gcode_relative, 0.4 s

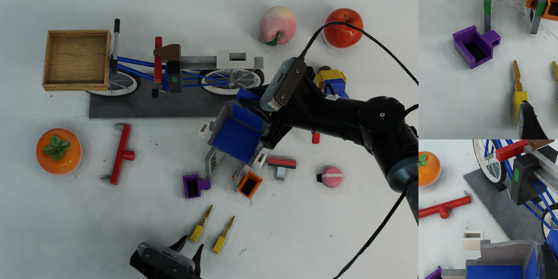R 441 -66 181, 40 75 -53, 88 -48 -2, 14. L 222 26 52, 76 -38 -53, -44 -90 2, 24. Camera 96 -8 934, 34 1 -94, 2 -100 0

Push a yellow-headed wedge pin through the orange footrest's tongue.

T1 G91 G1 X0.1 Y0.5 Z0.0 A0.0 B0.0 C0.0 S0.0
T2 G91 G1 X-3.7 Y8.9 Z-7.3 A1.2 B0.8 C0.7 S25.1
